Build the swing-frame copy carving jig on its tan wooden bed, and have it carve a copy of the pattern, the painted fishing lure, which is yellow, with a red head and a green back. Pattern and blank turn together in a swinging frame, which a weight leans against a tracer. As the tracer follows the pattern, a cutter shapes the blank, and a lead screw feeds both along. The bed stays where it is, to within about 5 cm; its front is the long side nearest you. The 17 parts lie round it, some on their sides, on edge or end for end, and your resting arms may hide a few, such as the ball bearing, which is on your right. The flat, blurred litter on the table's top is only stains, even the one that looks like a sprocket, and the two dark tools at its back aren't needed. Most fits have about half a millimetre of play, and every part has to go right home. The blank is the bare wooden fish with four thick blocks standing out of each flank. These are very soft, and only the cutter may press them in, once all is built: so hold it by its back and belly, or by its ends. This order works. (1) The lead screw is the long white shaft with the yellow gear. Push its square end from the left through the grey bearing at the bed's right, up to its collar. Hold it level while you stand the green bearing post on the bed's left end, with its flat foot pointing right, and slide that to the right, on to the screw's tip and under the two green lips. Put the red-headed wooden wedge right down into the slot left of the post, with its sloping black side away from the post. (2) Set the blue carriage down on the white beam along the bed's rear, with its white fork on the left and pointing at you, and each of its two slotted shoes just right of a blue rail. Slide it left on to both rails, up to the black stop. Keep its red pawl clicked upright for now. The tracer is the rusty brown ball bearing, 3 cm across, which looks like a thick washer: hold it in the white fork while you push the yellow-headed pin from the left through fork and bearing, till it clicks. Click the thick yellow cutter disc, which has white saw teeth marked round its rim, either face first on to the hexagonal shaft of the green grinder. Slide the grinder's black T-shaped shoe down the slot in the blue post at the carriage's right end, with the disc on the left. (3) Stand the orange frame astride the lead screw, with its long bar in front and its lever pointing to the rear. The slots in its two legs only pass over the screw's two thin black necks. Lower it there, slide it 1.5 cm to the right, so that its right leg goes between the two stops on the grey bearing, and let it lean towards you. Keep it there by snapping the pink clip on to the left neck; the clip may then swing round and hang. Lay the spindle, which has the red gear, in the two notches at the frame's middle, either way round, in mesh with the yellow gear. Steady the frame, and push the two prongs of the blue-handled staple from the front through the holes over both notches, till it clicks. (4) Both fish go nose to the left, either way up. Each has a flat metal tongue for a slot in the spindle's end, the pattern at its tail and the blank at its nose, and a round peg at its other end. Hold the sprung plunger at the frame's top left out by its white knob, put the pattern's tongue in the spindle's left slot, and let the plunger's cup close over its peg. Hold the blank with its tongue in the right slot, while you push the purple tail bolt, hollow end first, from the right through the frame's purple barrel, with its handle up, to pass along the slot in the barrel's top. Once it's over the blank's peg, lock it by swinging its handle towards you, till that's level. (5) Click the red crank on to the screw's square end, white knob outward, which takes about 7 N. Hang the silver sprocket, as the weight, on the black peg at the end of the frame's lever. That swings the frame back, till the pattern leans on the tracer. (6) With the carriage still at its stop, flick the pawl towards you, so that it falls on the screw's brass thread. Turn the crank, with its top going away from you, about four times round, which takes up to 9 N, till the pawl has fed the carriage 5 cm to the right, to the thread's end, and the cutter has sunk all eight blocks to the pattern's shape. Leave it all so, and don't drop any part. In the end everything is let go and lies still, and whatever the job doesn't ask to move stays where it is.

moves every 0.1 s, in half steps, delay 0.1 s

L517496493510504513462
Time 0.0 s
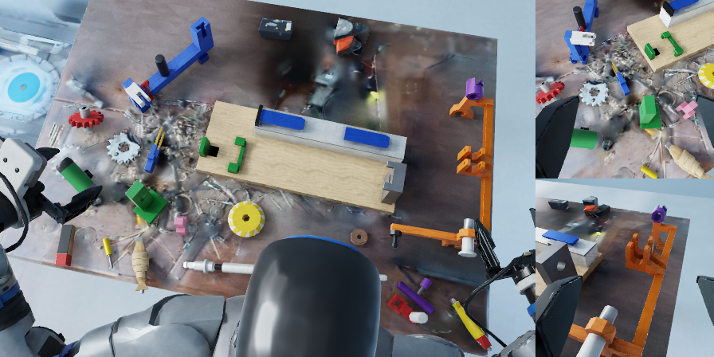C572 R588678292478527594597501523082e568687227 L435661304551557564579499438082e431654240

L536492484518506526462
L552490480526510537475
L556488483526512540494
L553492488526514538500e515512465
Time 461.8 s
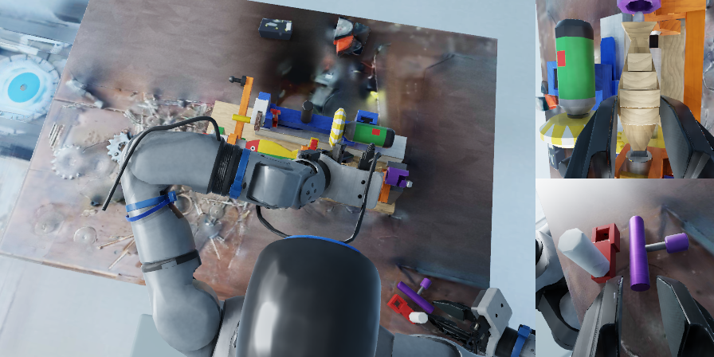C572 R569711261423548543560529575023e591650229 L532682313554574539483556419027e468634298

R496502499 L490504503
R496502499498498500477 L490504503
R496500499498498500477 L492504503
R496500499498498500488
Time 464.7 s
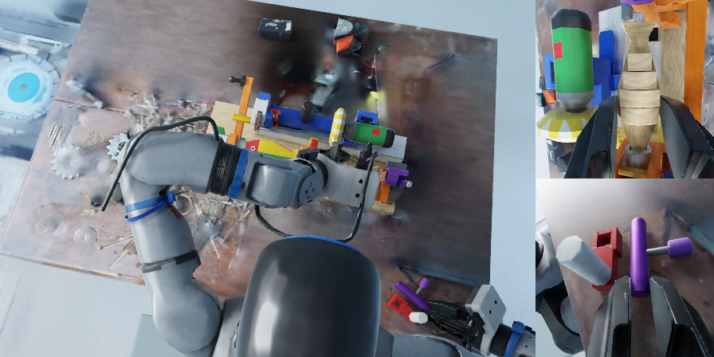C572 R567711262423548541559530575014e591650230 L530682313553575540483555418027e468634298

hold
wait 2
R506478515508500499490
R512458528514500498490
R512456541529500493490
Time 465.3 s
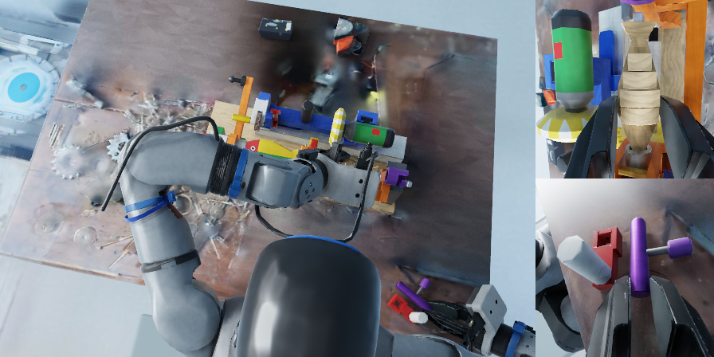C572 R567710262423549541559528576014e591650230 L530682313553575540483555418027e468634298

R505468548539500492490
R503478548545500487490
R505482544544500483490
R509480545543500479490
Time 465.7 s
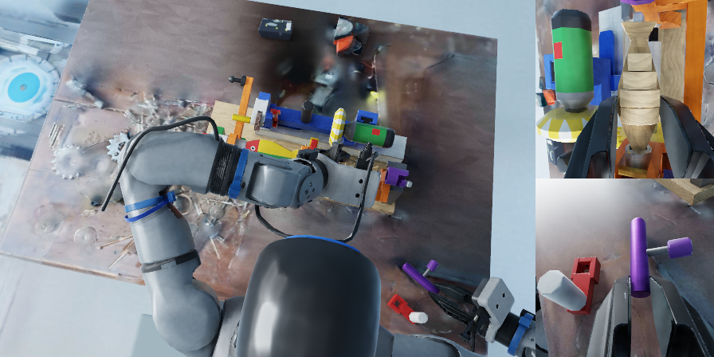C572 R569705269426543551560510579014e591649230 L530682313553575540483555418027e468634298

R509480545543498479490
R511480545543498475490
R511482543540500474490
R513480543540500472490
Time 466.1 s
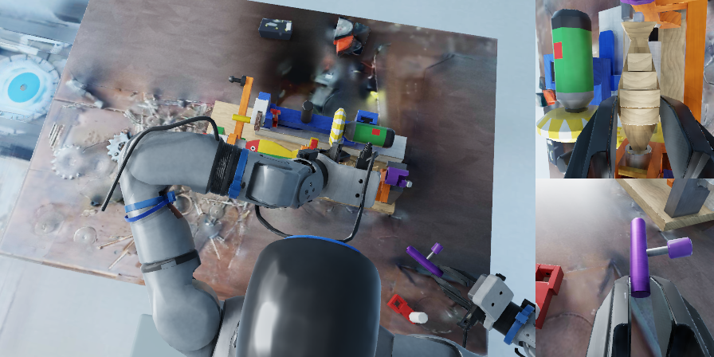C572 R570703276431539561560483579014e591652230 L530682313553575540483555418027e468634298

R513480543540500472490
R515478542540498472490
R514476540538498470490
R514476538538498470490
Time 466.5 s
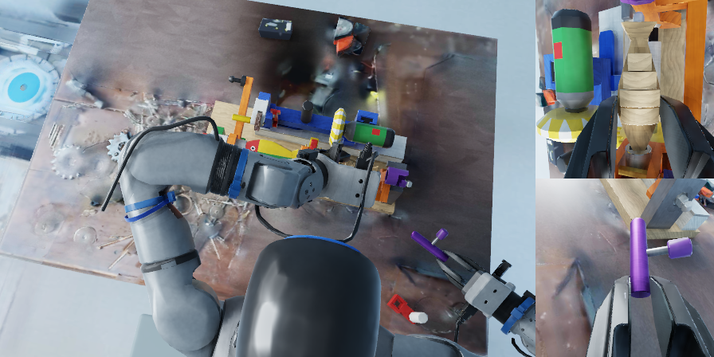C572 R572701282437537569554457572014e591653230 L530682313553575540483555418027e468634298

R514476538538500470490e497510490
R514474538540498470490
R516470540542498469490
R514466540542496469490
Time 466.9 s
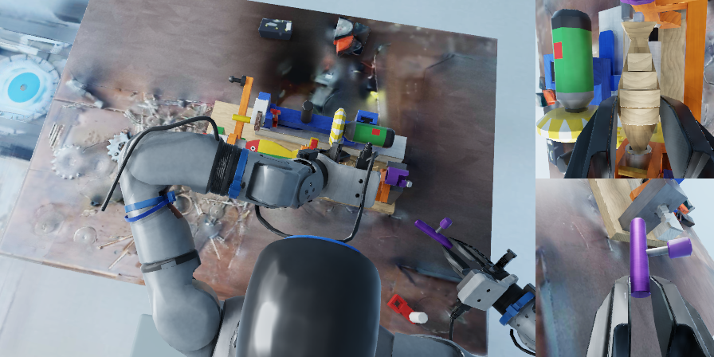C572 R574699287442532575544435562014e590655229 L530682313553575540483555418027e468634298

R514468536540496472490
R511466535542496471490
R509464533542496473490
R507462531542494473490
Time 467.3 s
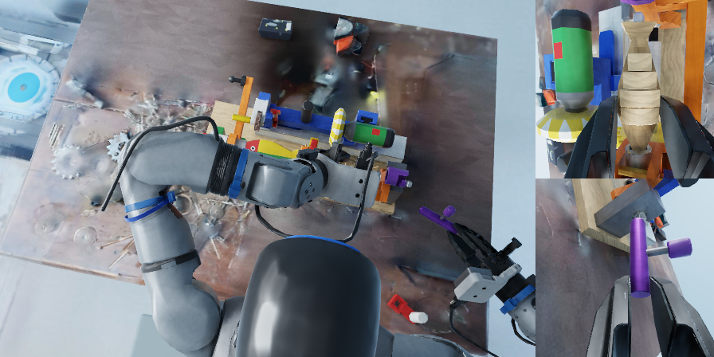C572 R575695292444525579530417547014e590658229 L530682313553575540483555418027e468634298

R507462529542490473490
R503460530543488475490
R500460526541486476490
R494458525539484478490
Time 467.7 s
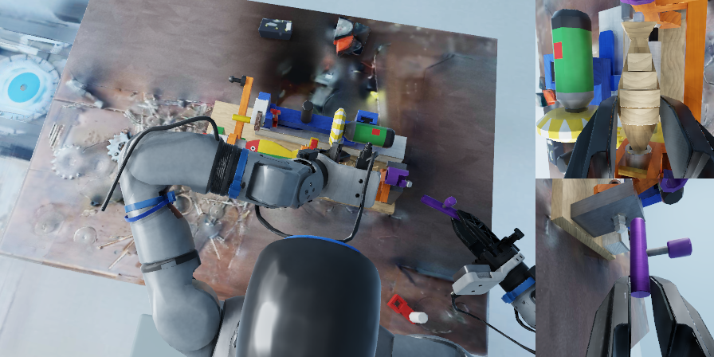C572 R575691297442515580515405528014e589662231 L530682313553575540483555418027e468634298

R492456526539480478490
R486454526535476478490
R484456525531472479490
R488468516520482487490
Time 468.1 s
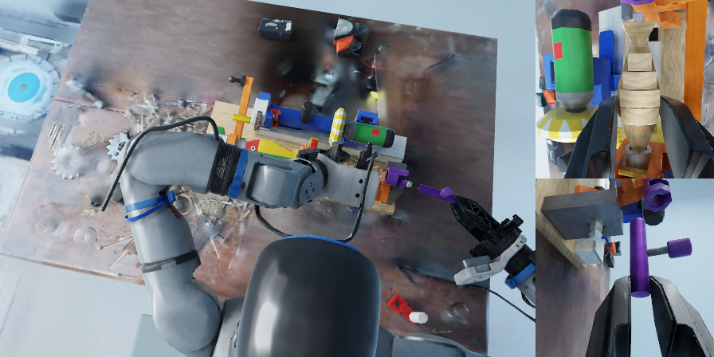C572 R573685301433507574499400509014e589664236 L530682313553575540483555418027e468634298

R497482507509492495490
R500488502
R501484504507500503490
R501484504506500501490
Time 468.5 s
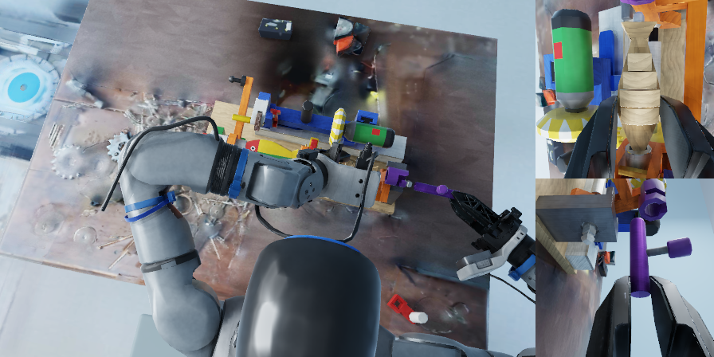C572 R572684302429508570495400506014e589664239 L530682313553575540483555418027e468634298

R501484504506500501490
R501482506506500501490
R501482506506500501490
R501482504506500501490
R501482506508500501490
R501482506508500501490
R501482506508500501490
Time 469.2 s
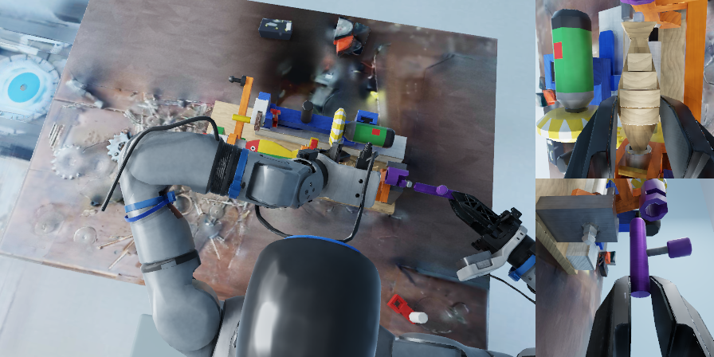C572 R572684302429508570495400506014e589664239 L530682313553575540483555418027e468634298

R501482506507500503490
R501482506507500503490
R501482506506500501490
R501484504506500501490
